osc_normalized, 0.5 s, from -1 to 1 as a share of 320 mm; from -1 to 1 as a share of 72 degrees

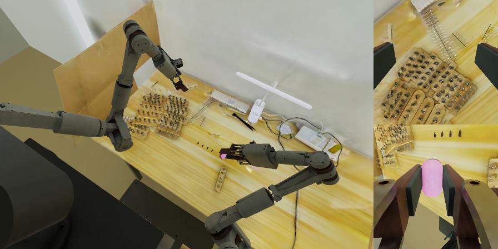R 419 -137 145, 0 70 -71, 0 -71 -70, 20. L 571 145 240, 40 -27 -88, -64 -76 -6, 78. Camera 78 -165 853, 45 27 -85, 51 -86 0

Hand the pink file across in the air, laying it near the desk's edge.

[0.000, 0.000, 0.000, 0.000, 0.000, 0.000, 1.00, -0.382, -0.687, -0.201, -0.197, -0.061, -0.600, -1.00]
